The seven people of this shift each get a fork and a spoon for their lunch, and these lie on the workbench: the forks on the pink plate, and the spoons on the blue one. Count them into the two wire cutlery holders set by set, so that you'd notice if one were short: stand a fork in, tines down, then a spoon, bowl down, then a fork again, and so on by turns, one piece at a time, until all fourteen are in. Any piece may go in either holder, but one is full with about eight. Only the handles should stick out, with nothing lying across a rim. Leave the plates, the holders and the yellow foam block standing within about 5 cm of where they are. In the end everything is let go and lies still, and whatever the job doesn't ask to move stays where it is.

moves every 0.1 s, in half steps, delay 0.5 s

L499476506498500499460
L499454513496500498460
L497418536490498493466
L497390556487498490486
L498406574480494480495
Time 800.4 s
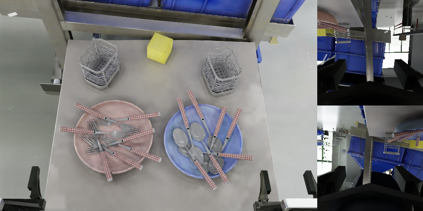C563 R581677302501519598400507499085 L428677301500518598400497501078

L499430581474492471500
L499464556480492476500
L500486548479490473500
L499502546475488472500
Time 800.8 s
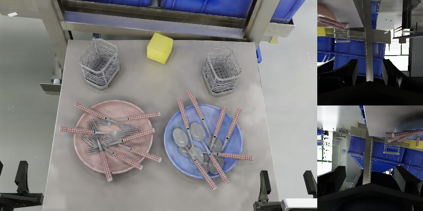C563 R581677302501519598400507499085 L427668305500524597400498501038

L499514546473486468500
L502520540471484467500
L505524533472482466500
L504526530472478466500
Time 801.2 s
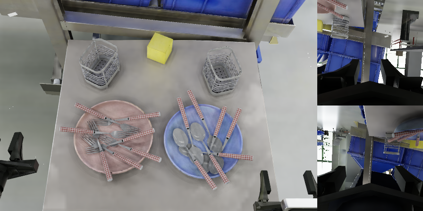C563 R581677302501519598400507499085 L427662316500537593401510496037

L506524527472476466500
L507524523473476468500
L509522519473476468500
L511516516474476469500
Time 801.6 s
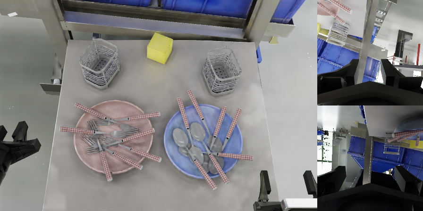C563 R581677302501519598400507499085 L427667322500554584404524485037

L514512513474474469500
L517510510475472467500
L522504505475470467500
L523500502475468467500
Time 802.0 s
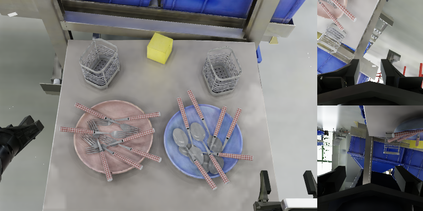C563 R581677302501519598400507499085 L428675327501569572415538464037

L527494499475468467500
L528492497475466467500
L530490496474466469500
L531490494474466469500
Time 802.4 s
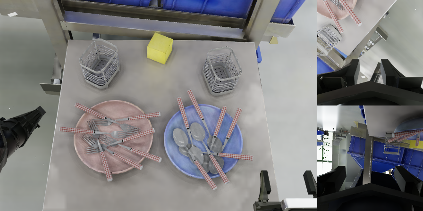C563 R581677302501519598400507499085 L431679329502578563426544448037

L532488492474466471500
L535488491474466471500
L537486490474464471500
L538484488474464471500
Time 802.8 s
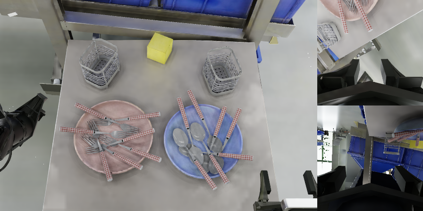C563 R581677302501519598400507499085 L435680331505585553445547431037

L539484487473464473500
L541484486470464474500
L542494484467466476500
L539500480467470481500
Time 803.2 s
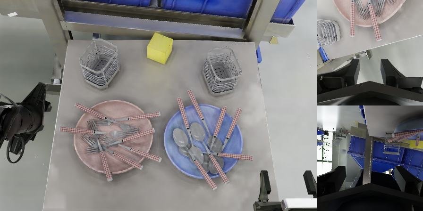C563 R581677302501519598400507499085 L440680333509590543467544416037

L530500476472478485500
L521500472475486491500
L514500469481492494500
L510498467482496496500
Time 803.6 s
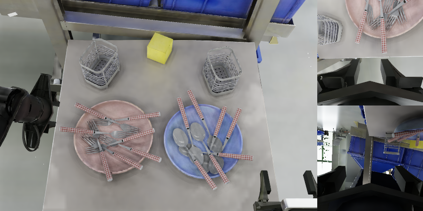C563 R581677302501519598400507499085 L447680335514593533490535407037

L509496469484498497500
L510496467484498497500
L510496467485498495500
L508492466485498495500
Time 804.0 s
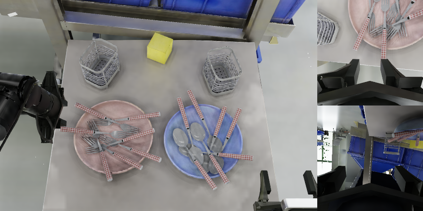C563 R581677302501519598400507499085 L450685336515596524502524403037

L506486468488498497500
L504480467490498498500
L504476467493500497500
L504476467493500497500
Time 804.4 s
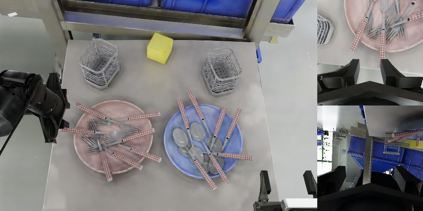C563 R581677302501519598400507499085 L451687336515597520503520402037

L504476467493500497500
L502478470493500497500
L502484477495500498500
L502492486
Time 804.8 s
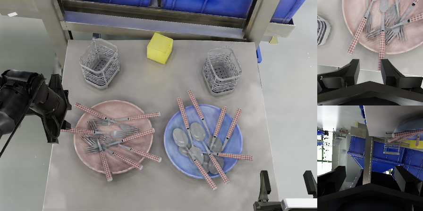C563 R581677302501519598400507499085 L452688336515597519504518402037

L501498494
hold
hold
hold
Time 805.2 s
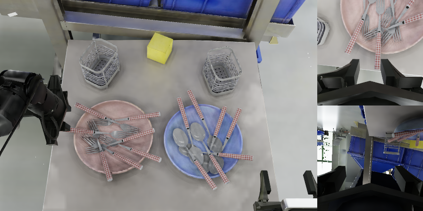C563 R581677302501519598400507499085 L452686333516597517504516401037

L500506500497500501500
L500512500495502502500
L500514500
L502520501493502501500
L503522499493502501500
L503520499493502501500
L503522499493502501500
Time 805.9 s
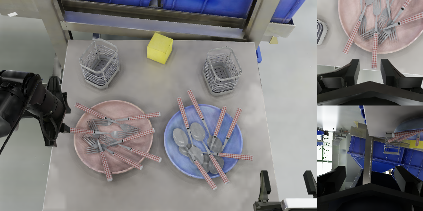C563 R581677302501519598400507499085 L452685332517597516504515401037

L501524498492502503500
L501522498493502501500
L501522498493502501500
L501524498492502503500
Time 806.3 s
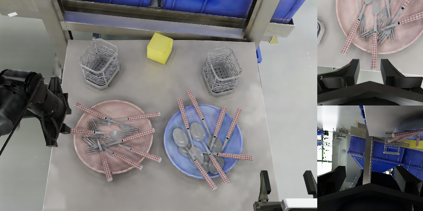C563 R581677302501519598400507499085 L452687332516598513504513401037

L501522498493502501500
L501522498493502501500
L501522498493502501500
L501520498495502502500
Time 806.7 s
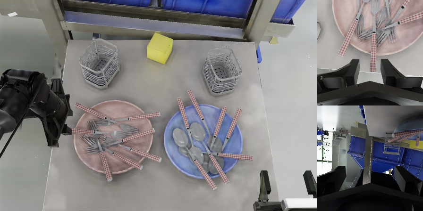C563 R581677302501519598400507499085 L453689332516598511504510401037

L501522498495502502500
L502524496493502501500
L501522498495502502500
L501522498
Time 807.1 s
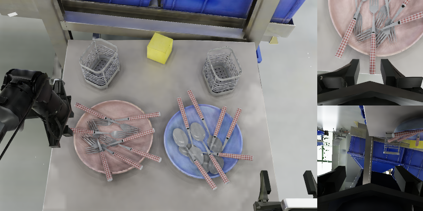C563 R581677302501519598400507499085 L453692332515598508504507400037

L501520498
L499522497
L498526495
L499528493
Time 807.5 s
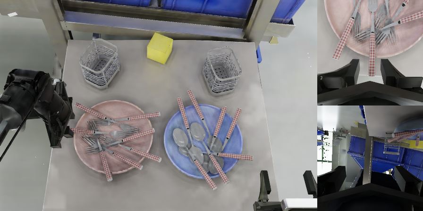C563 R581677302501519598400507499085 L453694332515599505503505400037

L498528495
L498526495
L498526495
L498526495
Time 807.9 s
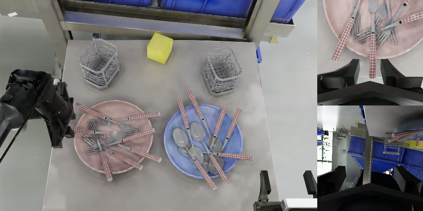C563 R581677302501519598400507499085 L453695332515599506504505400037

L499526493
L499528493
L499528493
L498528495
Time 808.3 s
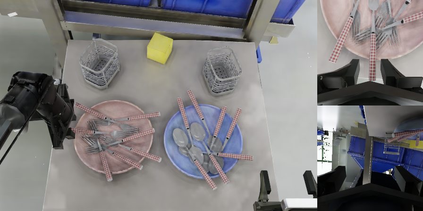C563 R581677302501519598400507499085 L453697332515599506504505400037

L498526495
L499522493
L499520493
L499520493
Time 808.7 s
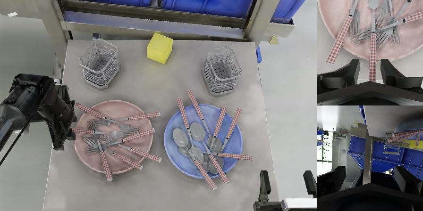C563 R581677302501519598400507499085 L453699332515599506504505400037

L500500500500500500500
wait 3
R500484504500500500460 L498502495497502501500
R499468508498500499460 L497504492495502502500
R496444518496500500460 L497504492495502502464
R494414528497498501472 L498504495496502500464
R488396541496496500484 L498502495497502501478
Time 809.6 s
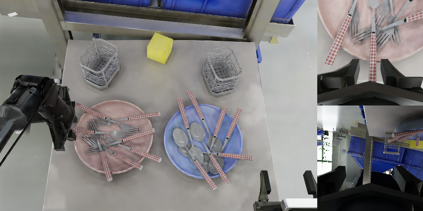C563 R581677302501519598400507499085 L453700332515599506504505400037

R484396552491496500495 L497502497497502501491
R487416544491496500500 L497502497497500501491
R481440542487494501500 L497480497499500506491
R475460541480492500500 L497458497504500511491
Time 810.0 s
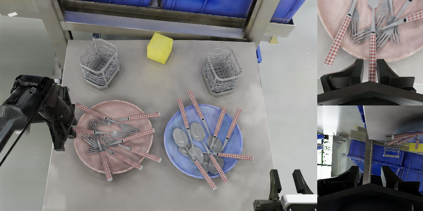C563 R581674303501524597400507499028 L453700332515599505504505400011

R470478533477490498500 L495432502517500516491
R469490521477488498500 L491412509528500521491
R478492510483492499500 L489426510525500518491
R478496506484492497500 L486430527530504516491
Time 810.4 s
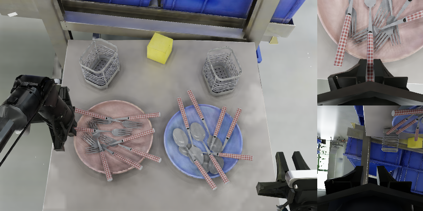C563 R579664310498532595400507495023 L453700332515599505503504400010

R475500502480490496500 L484430546536510518491
R481494504486492496500 L486442542531508514491
R483492503485492494500 L486436551535510515491
R481494504484490493500 L486430562539512515491
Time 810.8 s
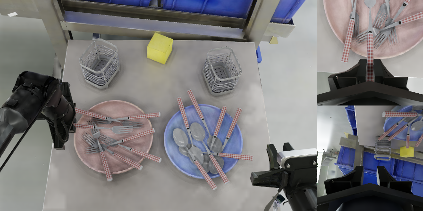C563 R574667313492547588401506487023 L454690332507599514501514401010

R483490503485492494500 L489434559537512514491
R481492504484492491500 L490426563539514515491
R481494504483490490500 L490418568540518518491
R487490505487494490500 L492424562538516517491
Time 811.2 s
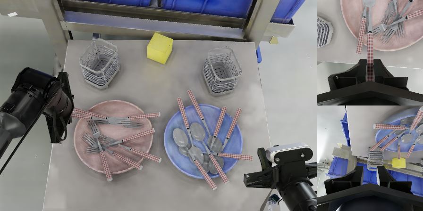C563 R570671313489559580402506481023 L453682337501597526494526404010

R488488508486492487500 L496418564540520518491
R483490508482492486500 L499412565541522520491
R490486509486494487500 L501420557538520517491
R485488504485494485500 L507416558539522520491
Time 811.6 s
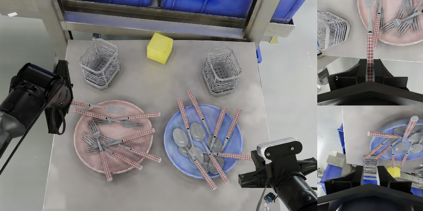C563 R566674312486568572403507475023 L452675343498592538488537408010

R481490503481492483500 L515410559540526522491
R488488503486494487500 L514418552537522521491
R479488497483494488500 L521414551539526521491
R470492489478492486500 L527408552540530524491
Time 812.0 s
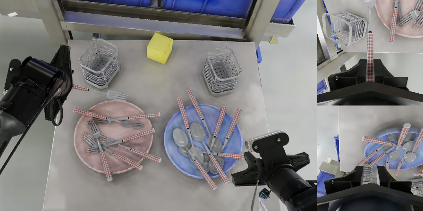C563 R563676313487576563405509469023 L452667350495586551476548416010

R476486489485494489500 L524420545535524520491
R471488481483494490500 L532414542534528522491
R463490470478492490500 L541410540535532524491
R452494455472490490500 L552404541538536532491
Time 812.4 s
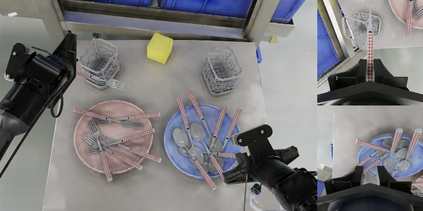C563 R559678313490584554407512464023 L455659355495580560464555425010

R448496444467490490500 L555402538539538535491
R456508446470492489500 L548408541538536537491
R465520452473494488500 L536412542538534539491
R482526466480498487500 L523418547538532543491
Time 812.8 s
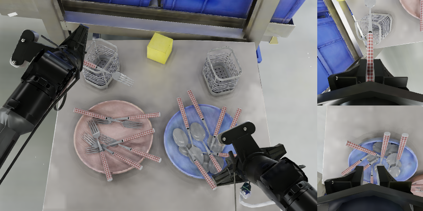C563 R551680310490590543411511456023 L461652359497573568449557436010

R496526479485500489500 L516420549537530545491
R507510488492502492500 L508422552536526547491
R512498492496502494500 L503424552535524548491
R513488495 L496426553535522550491
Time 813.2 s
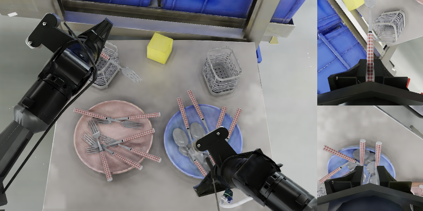C563 R540685301492596526415507448023 L470645364499566575427551455010

R513486495 L492426553534522552491
R513484495 L486428551533520550491
R513484495 L483428547531516544491
R511486494 L481428542529514537491
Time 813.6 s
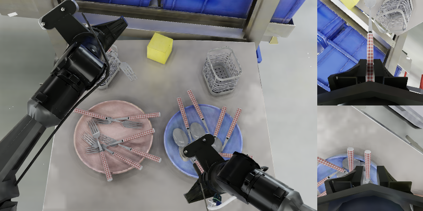C563 R539689300494598521415507447023 L472642369496561579413537467010

R509486495 L479428537527510532491
R507488499 L479428532526510529491
R504492500 L479428528527508527491
R504496502 L479428528526508525491
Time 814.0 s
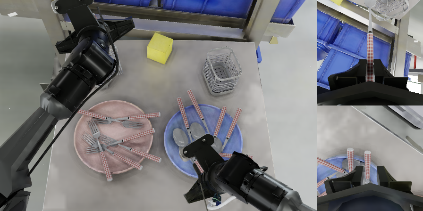C563 R540689300495598521415507448023 L471642376490556582404517477010

L479426528526508525491
L483426523526508520491
L486426518526506516491
L488426512526506510491
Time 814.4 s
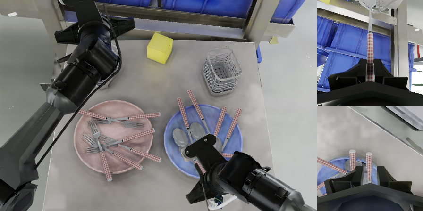C563 R541687299496598520415507448023 L469642380486553583402503482010

L489426510525506507491
L489426510524506506491
L490428509524504506491
L489434506521504507491
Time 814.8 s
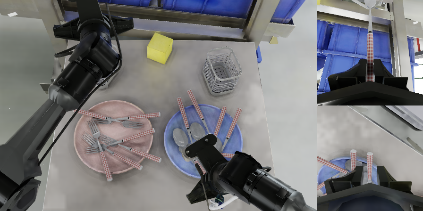C563 R541687299496598520415508448023 L468642382484552584402496483010

L490446502515502505491
L493466501510500502491
L496486500
hold
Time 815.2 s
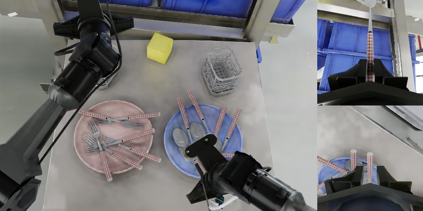C563 R541687299496598521415508448023 L469639383484549586401496485010

hold
L502504501
L502504501
hold
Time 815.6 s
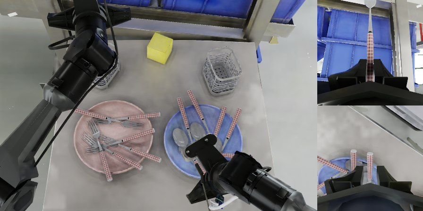C563 R541687299496598521415508448023 L467632383484542589401495485010

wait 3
R498522504 L500532500
R499542506 L500562500
R499550508 L502586496
R499550506 L501590494
R499544506 L500588489
R502538505 L499584487
R502536505 L498584486500498500491
